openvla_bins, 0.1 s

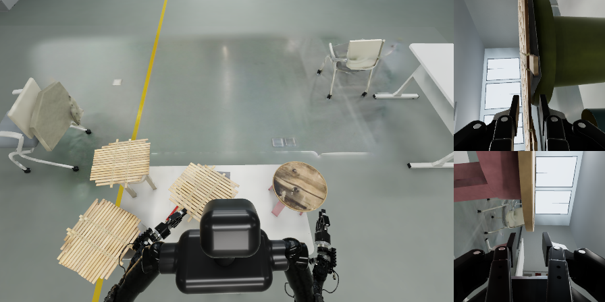R 508 329 1193, 23 -80 56, 3 -57 -82, 33. L -222 319 1173, 69 -55 46, -10 57 82, 25. Camera 1431, 2 -52 -85

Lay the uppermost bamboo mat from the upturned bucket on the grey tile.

128 128 128 128 128 128 94 128 128 128 130 122 116 73
